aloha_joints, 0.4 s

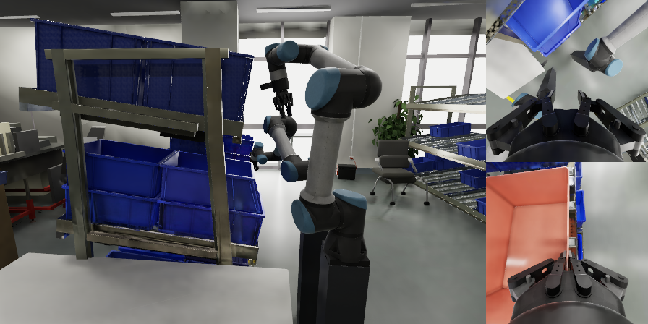R joints -251 -33 78 -161 -82 20, 427 -1035 107, 27 -37 -89, -96 -7 -26, 4. L joints -249 -98 76 -63 -103 -34, 209 -25 653, -23 0 -97, -55 -82 14, 50. Camera 304 1259 718, 8 -97 -22, -100 -8 0
[-4.346, -1.718, 1.322, -1.091, -1.792, -0.590, 0.59, -4.386, -0.569, 1.355, -2.815, -1.440, 0.342, 0.05]

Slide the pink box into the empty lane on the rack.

[-4.346, -1.718, 1.322, -1.091, -1.792, -0.590, 0.59, -4.385, -0.562, 1.354, -2.821, -1.441, 0.342, 0.00]
